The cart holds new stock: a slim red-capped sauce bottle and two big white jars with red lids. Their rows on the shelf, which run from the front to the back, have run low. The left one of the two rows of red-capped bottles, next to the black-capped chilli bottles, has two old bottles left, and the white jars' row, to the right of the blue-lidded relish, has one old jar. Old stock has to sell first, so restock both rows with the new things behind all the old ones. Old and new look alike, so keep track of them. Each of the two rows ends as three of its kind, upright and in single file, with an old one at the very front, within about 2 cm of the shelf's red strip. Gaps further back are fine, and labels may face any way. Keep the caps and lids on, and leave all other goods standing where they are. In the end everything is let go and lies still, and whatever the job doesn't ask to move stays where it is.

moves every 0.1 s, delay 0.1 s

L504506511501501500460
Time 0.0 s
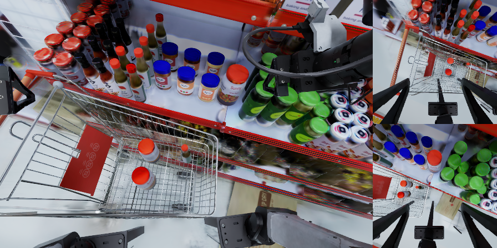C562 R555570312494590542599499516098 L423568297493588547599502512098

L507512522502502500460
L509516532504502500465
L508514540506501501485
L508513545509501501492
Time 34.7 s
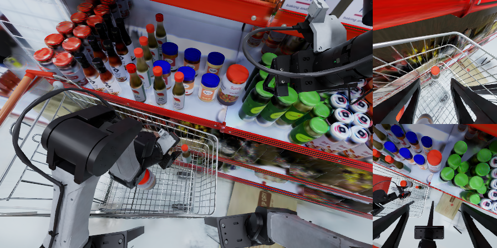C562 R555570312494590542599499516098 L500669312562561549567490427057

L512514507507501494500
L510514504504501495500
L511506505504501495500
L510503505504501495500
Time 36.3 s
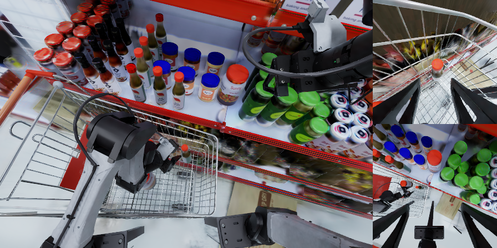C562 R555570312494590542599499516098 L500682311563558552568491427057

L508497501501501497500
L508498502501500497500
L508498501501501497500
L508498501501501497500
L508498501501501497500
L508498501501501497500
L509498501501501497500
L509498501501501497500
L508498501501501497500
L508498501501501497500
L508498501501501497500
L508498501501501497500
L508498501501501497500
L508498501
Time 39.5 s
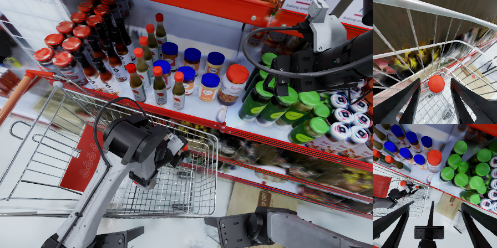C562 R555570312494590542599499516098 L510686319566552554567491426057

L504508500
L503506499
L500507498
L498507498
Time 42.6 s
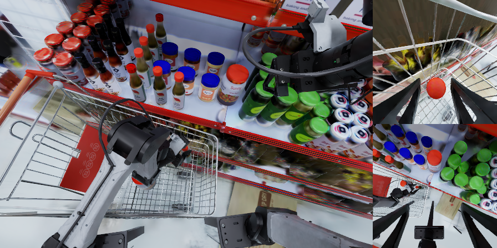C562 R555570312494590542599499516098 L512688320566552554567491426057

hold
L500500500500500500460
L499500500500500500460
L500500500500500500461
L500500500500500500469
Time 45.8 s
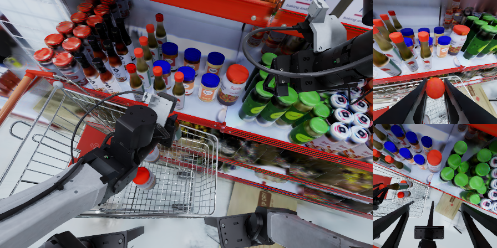C562 R555570312494590542599499516098 L495610317537549579591496460031

L476425505507485496490
L467422510508483495490
L460431514508489497490
L449432520508493499490
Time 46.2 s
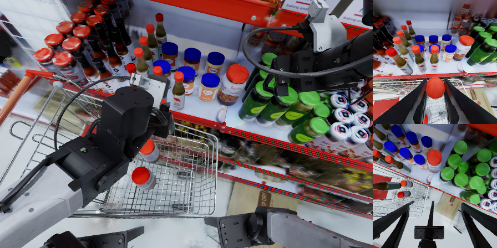C562 R555570312494590542599499516098 L489596318526552582596497471031

L461438517510497498490
L470446517512501499490
L477455519511505499490
L475459524511506499490
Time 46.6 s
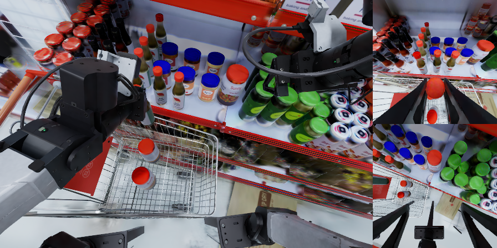C562 R555570312494590542599499516098 L475591324518554582598499479031

L479457523512504499490
L479455524514504499490
L479452524515506499490
L472449528516506499490
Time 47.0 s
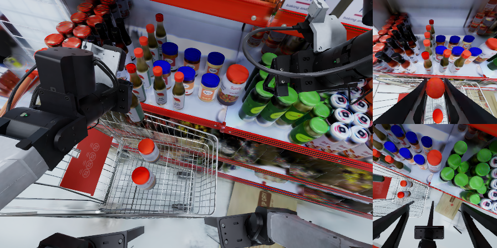C562 R555570312494590542599499516098 L465592329518557580598499479031

L478449524516504500490
L479450525516505501490
L480451527515506501490
L475452531514507501490
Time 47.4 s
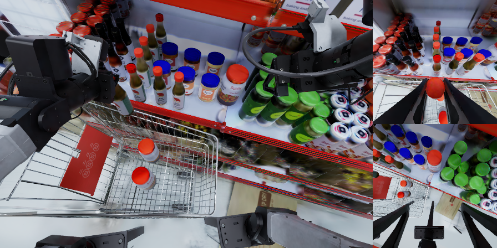C562 R555570312494590542599499516098 L456591335517557581598500479031

L474448538517504501490
L483445541520505502490
L493441545523506501490
L503440549524505500490
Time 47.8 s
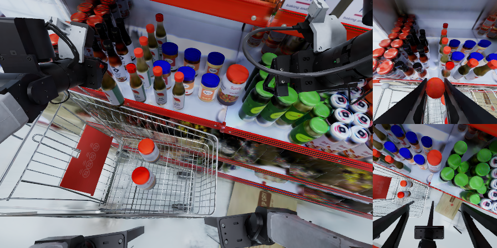C562 R555570312494590542599499516098 L447591345517557581598500479031

L504439538524504500490
L507438540524502500490
L509438536523501499490
L510442545523501499490
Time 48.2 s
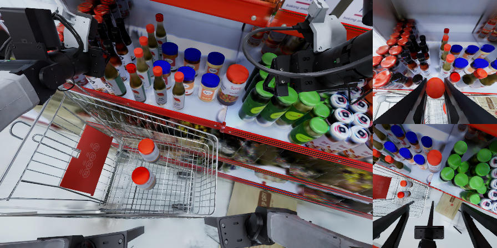C562 R555570312494590542599499516098 L447591355518553583598500478031

L511446549523500499490
L508447543522500499490
L507451543521499499490
L506454544520499499490
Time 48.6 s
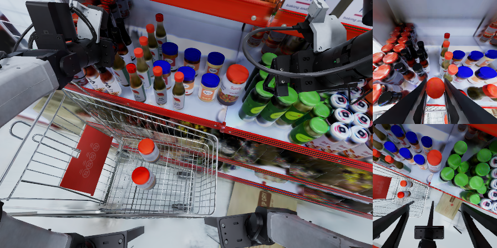C562 R555570312494590542599499516098 L450593366519551584597501477031

L505451540520500499490
L507454541518500499490
L508457542514500499490
L507452535515500499490
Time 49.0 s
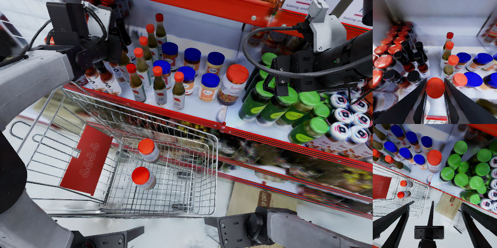C562 R555570312494590542599499516098 L451598376519551584598501478031

L508450537514500498490
L508450539514500498490
L506448535514500498490
L505457528512500499490
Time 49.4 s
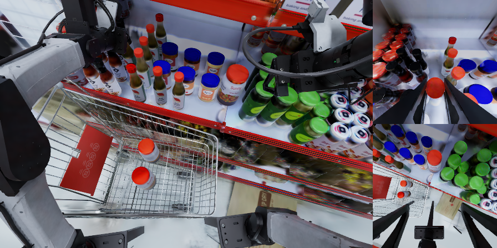C562 R555570312494590542599499516098 L454598387519549585598501478031

L504468518509500500490
L503473516508500501490
L502477513507500501490
L502473510508500501490
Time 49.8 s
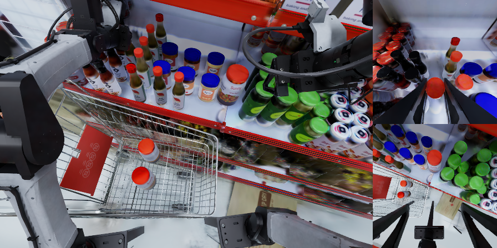C562 R555570312494590542599499516098 L454603392519552583598500478031

L502466509510501501490
L502468507509501500490
L502477505506501500490
L502483503504501500490
L502483503504500500490
L502489502502500500490
L502493501501500500490
L502496500500501500490
L502499500499501500490
L502502499498501500490
L502505498497500500490
L502507498496500500490
L502509497495500500490
L502509497496500500490
L502509497496500500490
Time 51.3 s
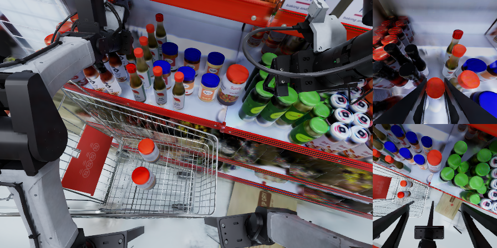C562 R555570312494590542599499516098 L454606392518555582598500479031

L502509497496501500490
L502509497496501500490
L502509497496501500490
L502509497496501500490
L502509497496501500490
L501509497496500500490
L502508497496500500490
L501508497496500500490
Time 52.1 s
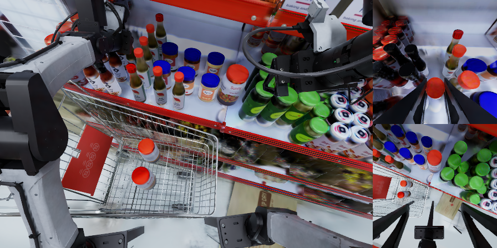C562 R555570312494590542599499516098 L455606392518555582598500479031

L501508496496500500490
L501508496496500500490
L501508496496500500490
L501508496497501500490
L501508496496500500490
L501508496497500500490
L501508496497500500490
L501508496497500500490
L501508496496500500490
L501508496496501500490
L501508496497500500490
L501508496497500500490
L501508496497500500490
L501508496497500500490
L501508496497500500490
L501508496497500500514
L501508496497500500511
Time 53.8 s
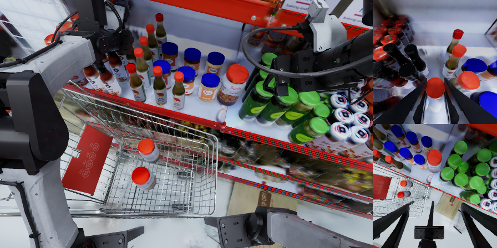C562 R555570312494590542599499516098 L455606392518555582598500479031

L501508496497500500509
hold
L498490504503500499500
L499487505504500499500
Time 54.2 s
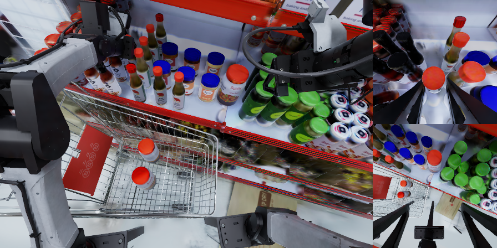C562 R555570312494590542599499516098 L455612390518561578598499478041

L496471502508500499500
L493455499512500499500
L492440496515500499500
L492422494519500499500
L493421499519500499500
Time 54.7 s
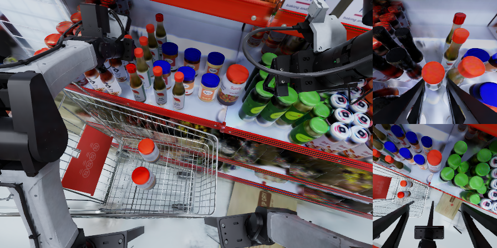C562 R555570312494590542599499516098 L455612388518561577598499478041

L493429502518500499500
L490439493515501499500
L486445481513501500500
L483442470513501500500
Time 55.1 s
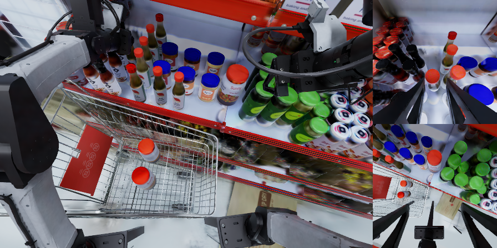C562 R555570312494590542599499516098 L455602385519556581597500478041

L483432467517501500500
L485427467519502501500
L494437466516501501500
L502451464511501502500
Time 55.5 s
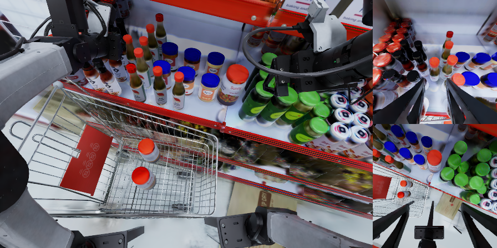C562 R555570312494590542599499516098 L451595373519554582598499478041

L508463462506500502500
L507469472505499502500
L516471474502500502500
L523474475500500501500
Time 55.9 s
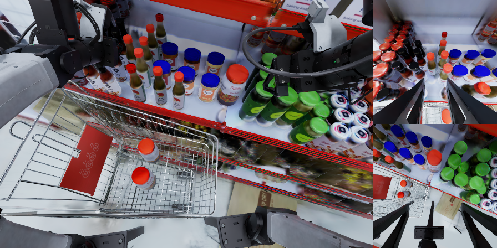C562 R555570312494590542599499516098 L454591362519554582597500477041

L528476471497500501500
L531479471496500501500
L531482473495500501500
L531484475494500501500
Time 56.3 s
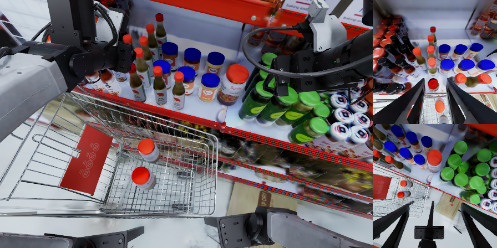C562 R555570312494590542599499516098 L466591354522561576596499473041

L518480484
L515481490499498500500
L513484495500497500500
L514487497500497501500
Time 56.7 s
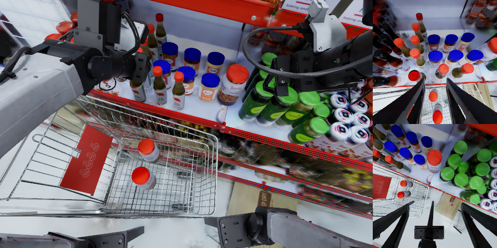C562 R555570312494590542599499516098 L475594347523569568595498470041

L515489499500498501500
L512492501
L505492507502498500500
L500490511504497499500
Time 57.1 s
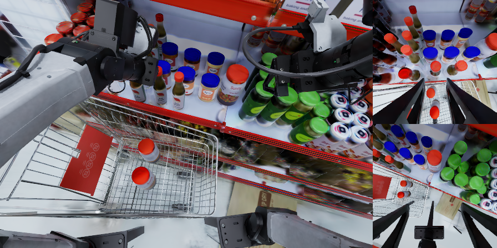C562 R555570312494590542599499516098 L480596345522573565595498470041

L500488514505498499500
L500486516507498499500
L501483517508498498500
L501481518509498498500
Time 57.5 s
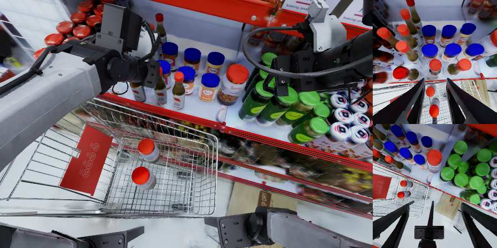C562 R555570312494590542599499516098 L481600346521575563595498470041

L502479519510499498500
L501477517510499498500
L501475516510499498500
L500473514510499498500
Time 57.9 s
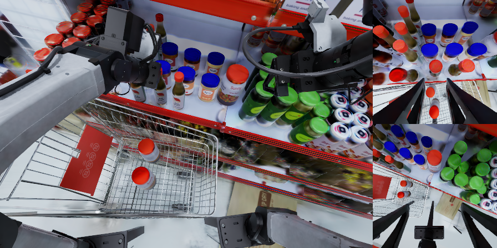C562 R555570312494590542599499516098 L481602347521575562595498470041

L500473514510499498500
L500474514509499498500
L500474513509499498500
L500474513509499498500
L500476512509499498500
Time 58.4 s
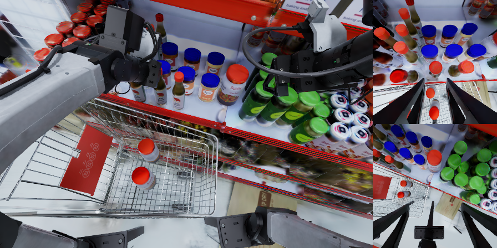C562 R555570312494590542599499516098 L481601347521575563595498470041

L500476512509499498500
L500476512509499498500
L500476512509499498500
L500476512509499498500
L500478511508499498500
L500481508506499499500
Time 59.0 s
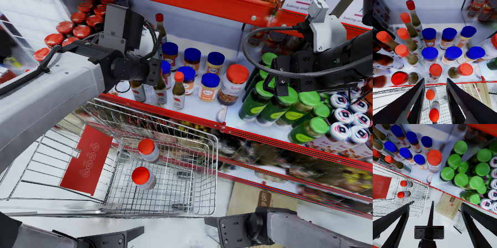C562 R555570312494590542599499516098 L482599349522573565595498470041

L499487504504499500500
L499492501
L498494501
L498494500
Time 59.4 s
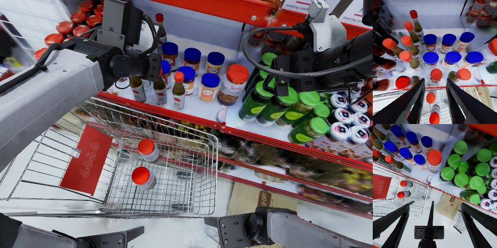C562 R555570312494590542599499516098 L482597351522570568596499471041

L498494500
L499494500
L499495500
L499495500
L499494500
L499495500
L499495500
L497509496496499501511
L496520492492498503511
L496522491491498503506
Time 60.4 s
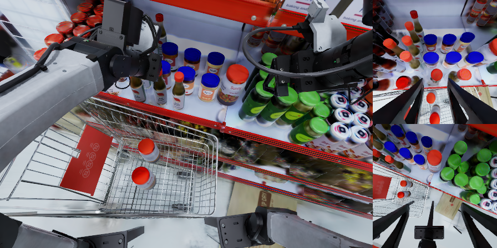C562 R555570312494590542599499516098 L481597351521570568596499471048

L500524500494499502500
L503521508497499501500
L505517512500500500500
L506513512
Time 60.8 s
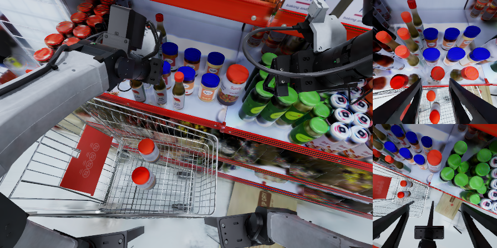C562 R555570312494590542599499516098 L481603351519574565596499472051

L506508511
L505506509501500499500
L505507508
L504505506
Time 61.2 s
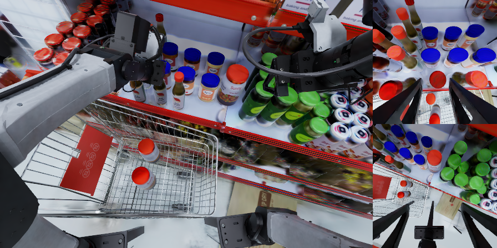C562 R555570312494590542599499516098 L482606354520573565596499472051

L504505504
L504506504499500500500
L504508504
L504507504
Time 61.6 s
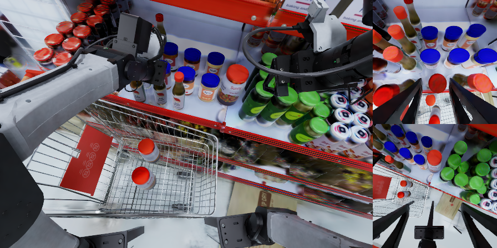C562 R555570312494590542599499516098 L483608355520573565596499472051

L502506501
L502503501
hold
hold
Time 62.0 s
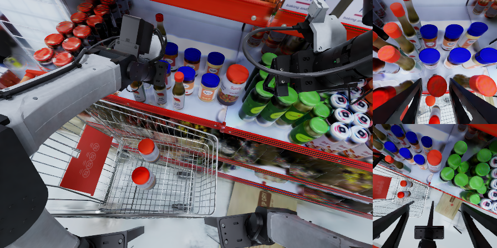C562 R555570312494590542599499516098 L484609356520574564596499472051

hold
hold
hold
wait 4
L500499500500501500460
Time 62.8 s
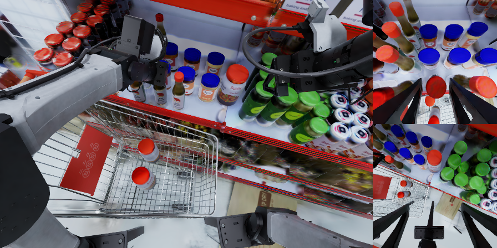C562 R555570312494590542599499516098 L484609356520574564596499472051

L500500500500501500460
L499500500500500500467
L500500500500501500467
L500500500500501500467
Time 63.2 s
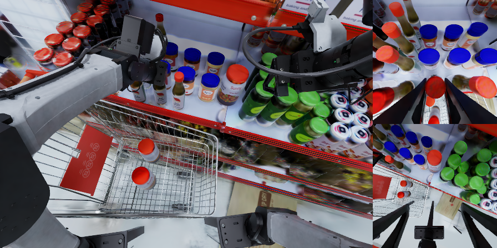C562 R555570312494590542599499516098 L484609356520574564596499472033

L500476504506500498490
L500452509513500496490
L500438507513500496490
L499424504513500496490
L500426505513500496490
L499421502513500496490
